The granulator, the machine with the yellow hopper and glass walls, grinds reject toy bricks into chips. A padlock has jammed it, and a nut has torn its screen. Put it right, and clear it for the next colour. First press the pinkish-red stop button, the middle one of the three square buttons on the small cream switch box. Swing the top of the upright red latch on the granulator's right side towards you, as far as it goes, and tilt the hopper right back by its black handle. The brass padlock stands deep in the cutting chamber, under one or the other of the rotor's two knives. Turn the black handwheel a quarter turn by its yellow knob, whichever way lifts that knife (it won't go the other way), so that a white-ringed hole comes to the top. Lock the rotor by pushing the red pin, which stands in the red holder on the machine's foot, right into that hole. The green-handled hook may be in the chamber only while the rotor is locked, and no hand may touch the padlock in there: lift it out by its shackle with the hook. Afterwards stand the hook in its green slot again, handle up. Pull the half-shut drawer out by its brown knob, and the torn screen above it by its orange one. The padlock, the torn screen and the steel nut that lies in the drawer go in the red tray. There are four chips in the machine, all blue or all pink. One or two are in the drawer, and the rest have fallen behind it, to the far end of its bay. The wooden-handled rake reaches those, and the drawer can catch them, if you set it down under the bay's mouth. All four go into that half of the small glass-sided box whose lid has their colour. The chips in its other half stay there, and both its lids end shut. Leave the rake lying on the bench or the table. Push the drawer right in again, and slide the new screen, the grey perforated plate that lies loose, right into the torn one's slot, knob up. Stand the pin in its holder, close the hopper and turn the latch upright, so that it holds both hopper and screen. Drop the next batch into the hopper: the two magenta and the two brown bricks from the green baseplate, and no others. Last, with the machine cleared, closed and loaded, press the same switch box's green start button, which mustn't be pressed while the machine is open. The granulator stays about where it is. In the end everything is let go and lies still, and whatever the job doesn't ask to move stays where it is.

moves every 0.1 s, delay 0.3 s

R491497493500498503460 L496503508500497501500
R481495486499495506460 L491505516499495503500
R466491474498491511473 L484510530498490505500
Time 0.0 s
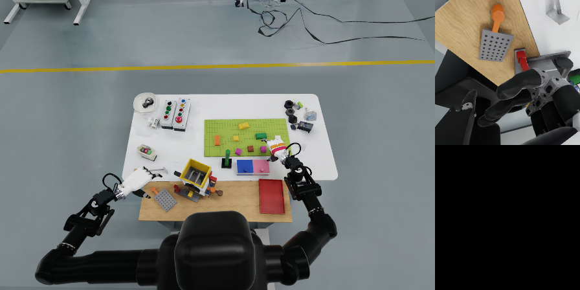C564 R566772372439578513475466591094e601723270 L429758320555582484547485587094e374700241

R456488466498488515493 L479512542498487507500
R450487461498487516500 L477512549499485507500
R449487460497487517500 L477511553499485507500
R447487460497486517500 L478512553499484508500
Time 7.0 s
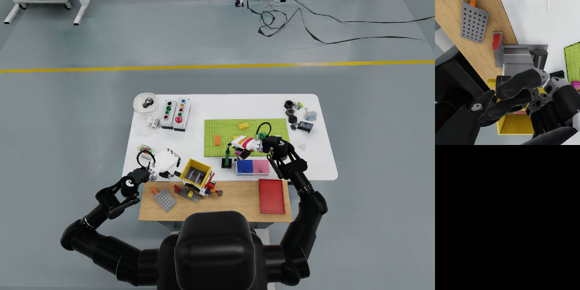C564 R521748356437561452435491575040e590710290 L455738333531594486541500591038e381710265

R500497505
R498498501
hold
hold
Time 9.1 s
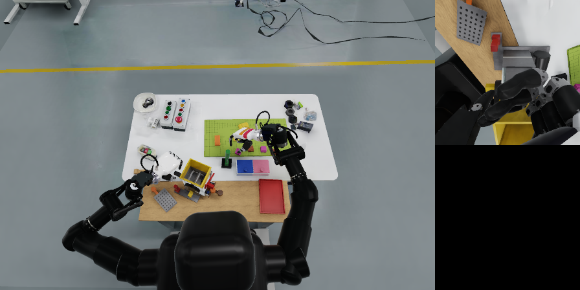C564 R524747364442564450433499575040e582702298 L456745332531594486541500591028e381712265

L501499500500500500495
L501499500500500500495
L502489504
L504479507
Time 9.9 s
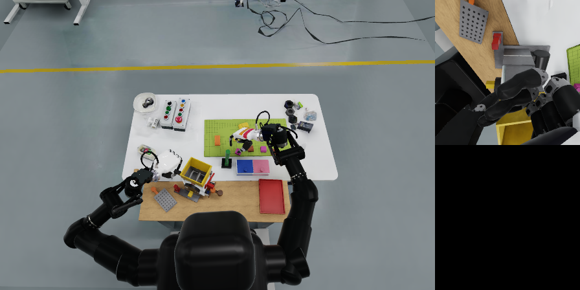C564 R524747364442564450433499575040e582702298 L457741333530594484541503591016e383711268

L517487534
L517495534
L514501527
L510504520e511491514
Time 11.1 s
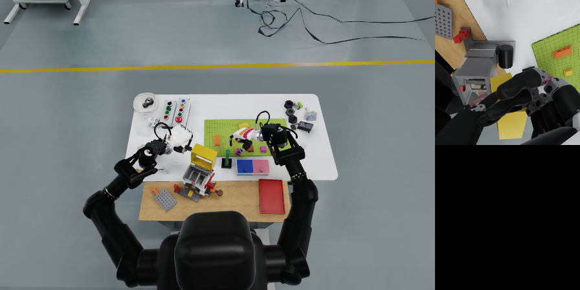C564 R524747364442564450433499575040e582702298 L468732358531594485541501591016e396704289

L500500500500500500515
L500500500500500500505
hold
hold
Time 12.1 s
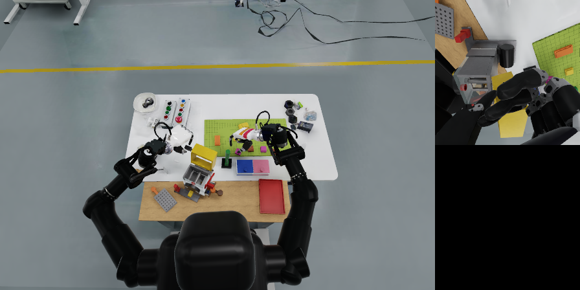C564 R524747364442564450434499575040e582702298 L468730358531594485541501591031e397702289

L514458475483502485500e499473500
L501461472481499484500
L492470470479496484500
L481485470477493485500
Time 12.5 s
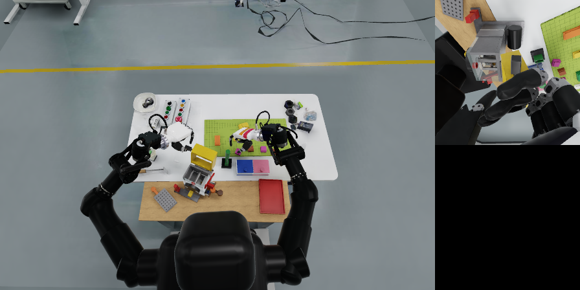C564 R524747364442564450433499575040e582702298 L473715350543584467546511588031e396696289

L475494471476491486500e473488469
L469505473476488487500e471487463
L465505477478485489500
L465515480477484491500
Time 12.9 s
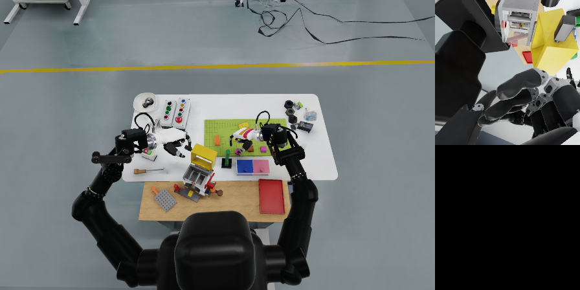C564 R524747364442564450433499575040e582702298 L469708336563555445546531583031e390691283

L467522481476483492500
L471528483475482493500
L473532484475482494500
L478537486475481496500
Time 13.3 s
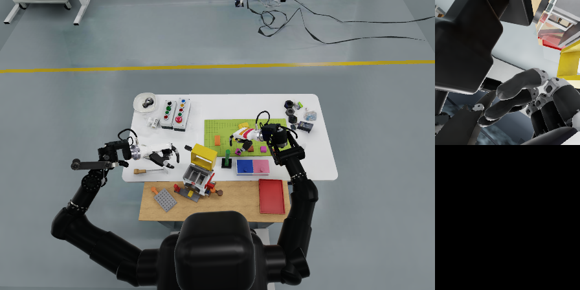C564 R524747364442564450433499575040e582702298 L458711327580524446536552577031e381689269

L481540487476481497500e494494478
L488542487476481498500e496495484
L494538491478481498500
L502544489477481499500
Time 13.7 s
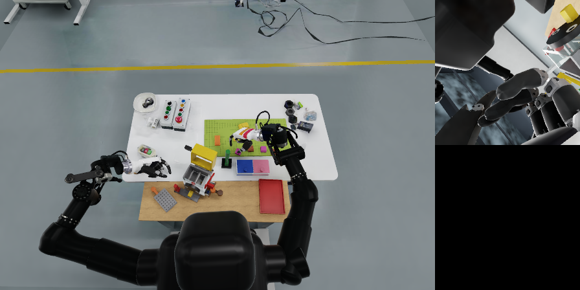C564 R524747364442564450434499575040e582702298 L450724322592503461524573564031e377689260

L506548488475481500500
L516549486475482501500
L524550486476482501500
L531544485478484501500
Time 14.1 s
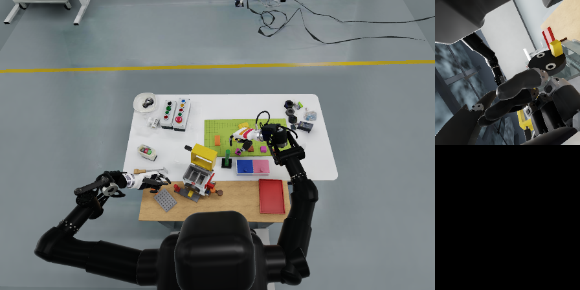C564 R524747364442564450433499575040e582702298 L449741319599493490511591541031e376689257

L533540486480486501500
L528528489486491501500e509510525
L521519491490495500500e509504521
L512503501
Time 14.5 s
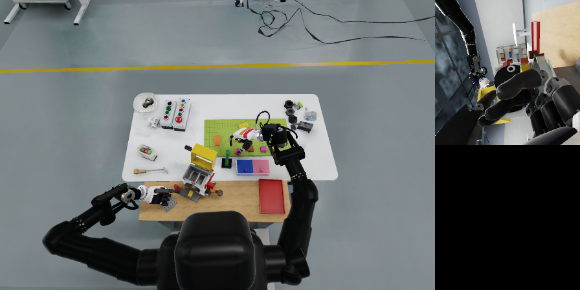C564 R524747364442564450433499575040e582702298 L457760315598496519501599511031e378694262

L505500501
hold
hold
hold
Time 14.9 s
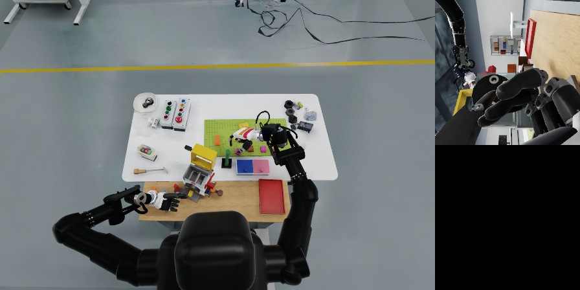C564 R524747364442564450433499575040e582702298 L464767312597499526501600499031e381697269

L506501503
L513501506
L516500505
L515499504
L509499502
L504498502e503495505
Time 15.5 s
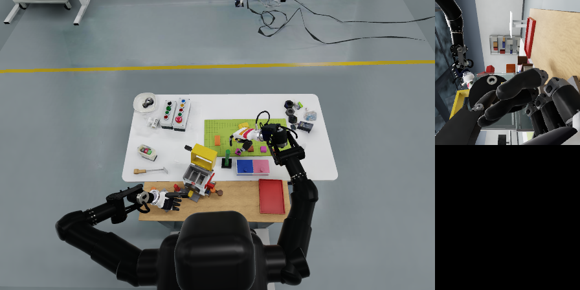C564 R524747364442564450434499575040e582702298 L467767313596500527500600499031e382697271

L501499501e502495503
L501497503
L501498501
hold
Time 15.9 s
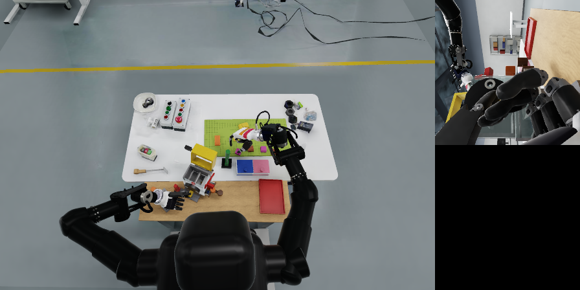C564 R524747364442564450433499575040e582702298 L470768314596500526501600498031e383698274

hold
hold
L500500499500500500474
L500500500500500501474
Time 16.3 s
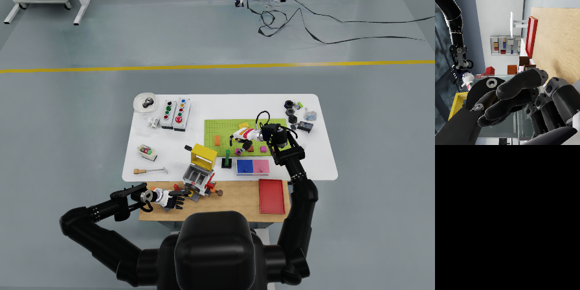C564 R524747364442564450433499575040e582702298 L470767315596499526501600499031e383697274

L499500500500500501489
L500500500500500500495
L500500500500500500495
L500500500500500500495
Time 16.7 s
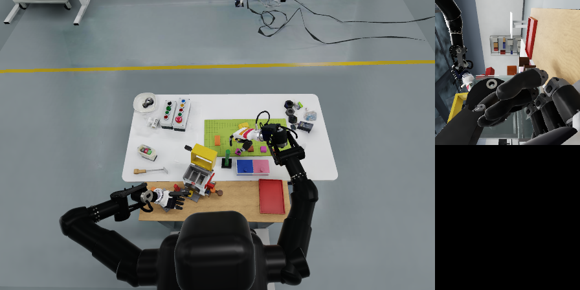C564 R524747364442564450433499575040e582702298 L470767314597500526500600499016e383697274

L505499498
L510498496
L512495495
L512492495
L511489495
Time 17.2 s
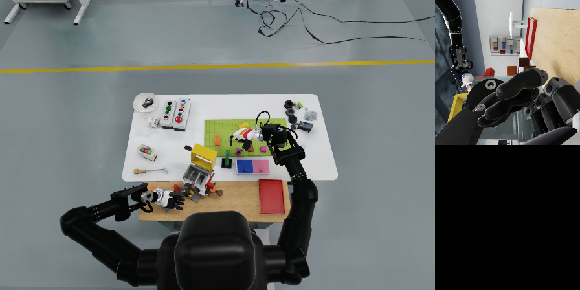C564 R524747364442564450433499575040e582702298 L471767314596500526500600499017e384697275

L510486496
L506486498e502487503
L504486499e502485503
L502489500
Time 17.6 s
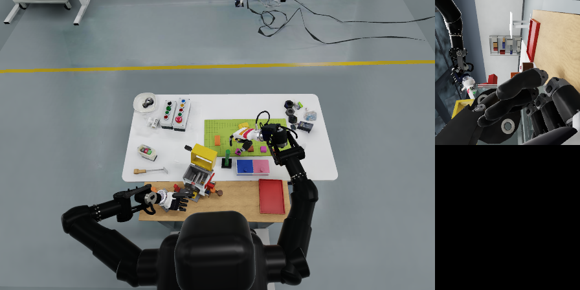C564 R524747364442564450433499575040e582702298 L475764312596500526500600499017e384697276

L501495501
hold
hold
hold
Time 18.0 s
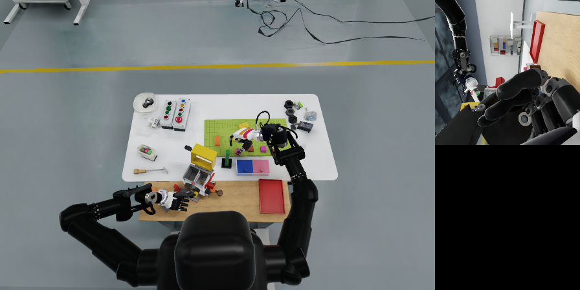C564 R524747364442564450433499575040e582702298 L476760311597500526500600499017e385693277

L500499501501500500524
L500499501501500500524
L500499500500500500514
hold
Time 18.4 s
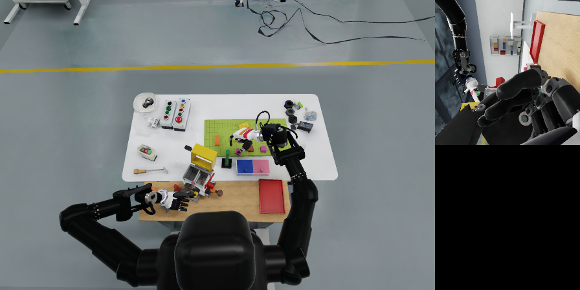C564 R524747364442564450433499575040e582702298 L476760311597500526500600499018e385693277

hold
hold
hold
L490500497
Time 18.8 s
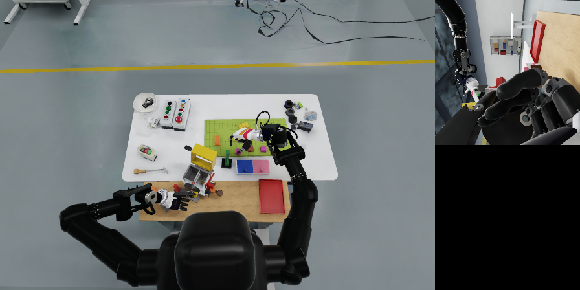C564 R524747364442564450433499575040e582702298 L477760311597500526500600499030e385693276

L480500495
L474501497504502503500
L473501499508506505500
L473498503514512509500
L472497508519515512500
L476495511521517512500
